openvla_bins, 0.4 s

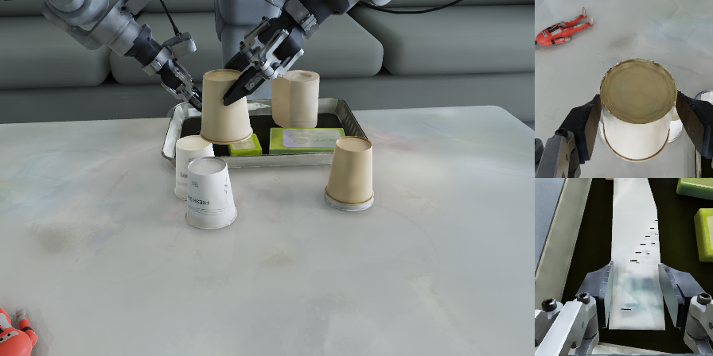R -114 -134 884, 64 59 50, 21 49 -85, 38. L -57 -115 600, -73 67 14, -29 -49 82, 56. Camera 383, -1 -86 -51

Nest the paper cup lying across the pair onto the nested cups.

128 142 137 128 128 128 88 163 128 129 128 128 128 137
